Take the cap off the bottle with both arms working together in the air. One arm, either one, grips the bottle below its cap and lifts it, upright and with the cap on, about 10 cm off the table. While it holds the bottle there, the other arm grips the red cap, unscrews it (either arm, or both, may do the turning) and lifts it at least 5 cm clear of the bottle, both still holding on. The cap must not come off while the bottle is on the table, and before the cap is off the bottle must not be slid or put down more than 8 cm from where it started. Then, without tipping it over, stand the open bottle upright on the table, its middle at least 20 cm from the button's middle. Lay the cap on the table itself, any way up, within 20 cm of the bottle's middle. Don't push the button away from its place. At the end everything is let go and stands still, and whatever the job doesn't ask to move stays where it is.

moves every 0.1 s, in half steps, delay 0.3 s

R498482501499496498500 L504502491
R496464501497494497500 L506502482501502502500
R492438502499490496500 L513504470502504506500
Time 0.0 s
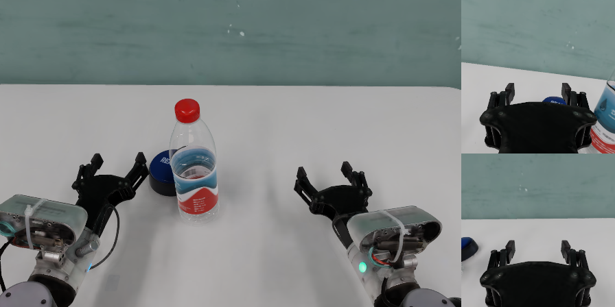C547 R532631357476509597403488477067e572615217 L455625360517506598403517516067e436608215

R491424504499488496500 L516504465502506506500
R493422506498488494500 L516506465502506506500
R493420506498488494500 L516506467502506506500
R493420506498488494500 L520508466502506506500
R493418506501488496500 L520506466502504506500
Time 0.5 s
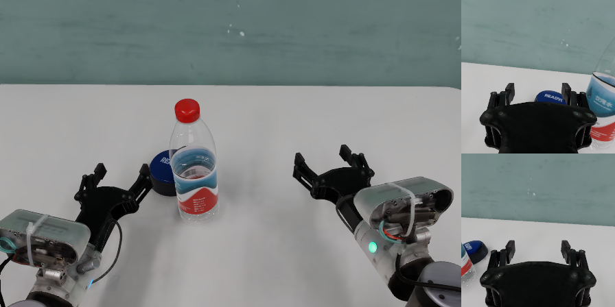C547 R530619357468514594405491469067e576614220 L457626353520506598403514519067e435608210

R493418504501488496500 L522506465502504506500
R493420504498488494500 L524504467502506506500
R493418506498488494500 L525506471499506504500
R493418506500488494500 L528506474501506504500
R493418504500488494500 L531506477502506506500
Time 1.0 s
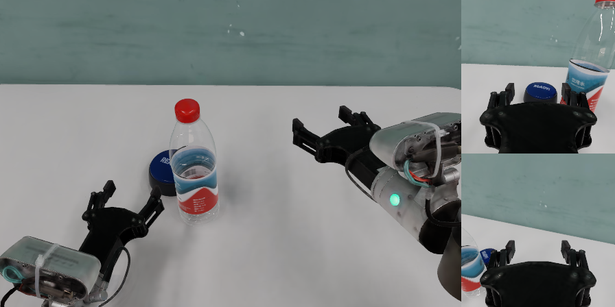C547 R527603357459519589409494460067e580614227 L462627346524506597403510523067e434606204

R493418504498488494500 L532506479502504506500
R493418506498488494500 L536502486502504506500
R495422505501488496500 L537502492501506504500
R495432505501490496500e521474557 L532500496
R497454505501494498500 L520500499501502502500
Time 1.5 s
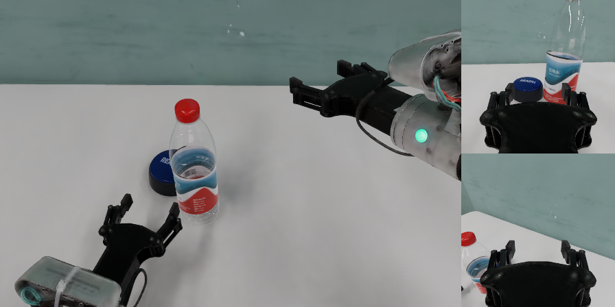C547 R525585358450525583414497449067e583611240 L470628340528506596404505528067e434606201

R499462504501496498500 L517500502501502504500
R496472501497496497500 L516498504
R497470503499496498500 L516500504
R497476503501496498500e520482522 L512500505501502502500
R499484502e524482519 L509500504
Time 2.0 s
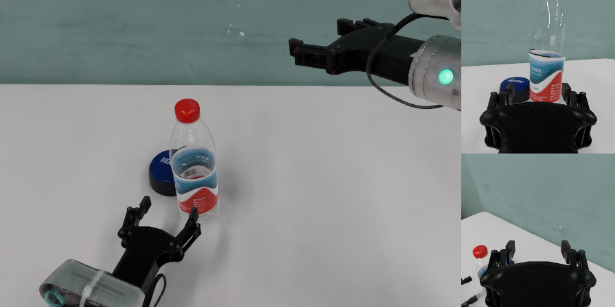C547 R524572358445528579418499443067e586605252 L476629339531506595405502531067e435606201

R501486504499498498500 L507498502
R498486501 L507500502
R501486502499498498500 L507500504
R499484502e517484516 L509500504501502502500
R501490502e517486510 L505500503
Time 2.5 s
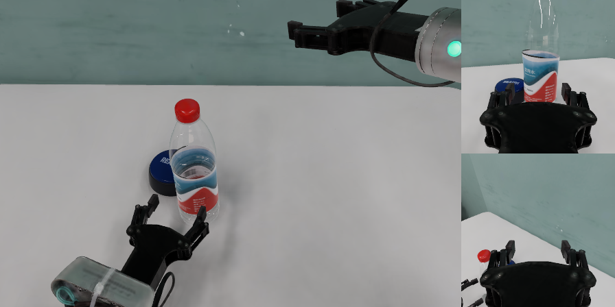C547 R523568359444529577419500441067e589602257 L479629340532506595405501532067e436606202

hold
hold
hold
hold
L507500519
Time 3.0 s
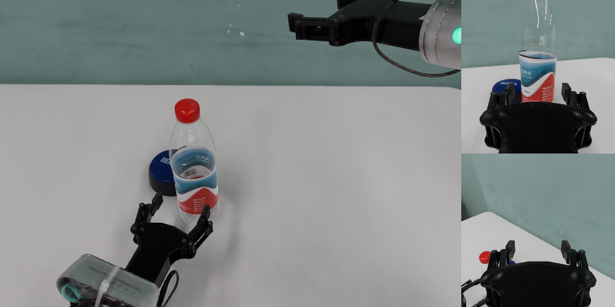C547 R523566359443529577420500441067e591600259 L480629340532506594405500532067e437607204

L516500537
L520498546
L519498547
L515498540
L513498532
L509500518e492500523
L505498511e488498516
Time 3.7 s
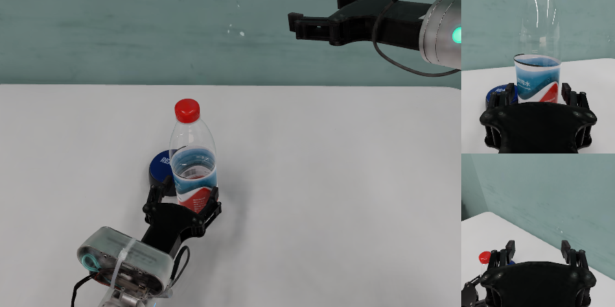C547 R523566359443529577420500441067e591600259 L483629349532507594405500532067e439609211

L503500503500500500460
L502500501499500498460
L502500499499500498460
L500500500500500500460
L500500500500500500460
